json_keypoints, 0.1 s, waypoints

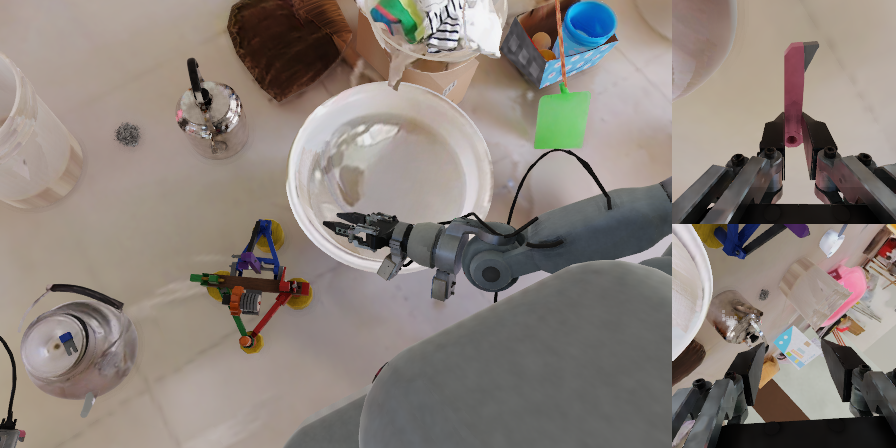R 370 -55 346, 70 61 -36, -28 70 66, 49. L 316 711 180, 11 22 -97, -85 52 2, 13. Camera 110 68 1198, 28 -14 -95, -44 -90 0
{"right": {"points": [285.6, -128.8, 389.8, 379.3, -79.3, 323.8, 360.3, -30.9, 369.1]}, "left": {"points": [303.2, 683.8, 296.1, 302.1, 719.3, 180.3, 330.4, 702.0, 179.5]}}

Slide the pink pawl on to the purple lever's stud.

{"right": {"points": [286.0, -129.2, 390.0, 379.7, -79.7, 323.7, 360.3, -30.6, 370.2]}, "left": {"points": [333.7, 667.4, 334.6, 342.5, 701.2, 219.3, 359.4, 690.4, 219.2]}}
